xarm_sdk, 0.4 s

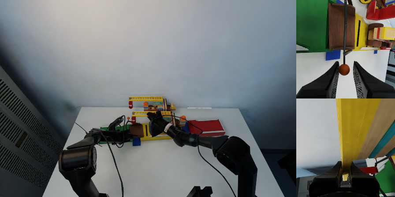R 417 88 192, 70 71 -9, -12 -1 -99, 10. L 331 202 88, 34 -63 -70, 13 -71 69, 24. Camera -112 80 872, 70 2 -72, 1 -100 -1
right.set_servo_cartesian([416.8, 88.3, 191.8, -95.3, 4.7, -45.3])
right.set_gripper_position(87)
left.set_servo_cartesian([331.0, 201.7, 88.0, 135.3, -8.9, 19.3])
left.set_gripper_position(207)

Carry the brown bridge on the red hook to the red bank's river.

right.set_servo_cartesian([416.8, 88.3, 191.7, -95.3, 4.7, -45.3])
right.set_gripper_position(63)
left.set_servo_cartesian([335.9, 180.6, 107.0, 135.8, -10.2, 18.9])
left.set_gripper_position(205)
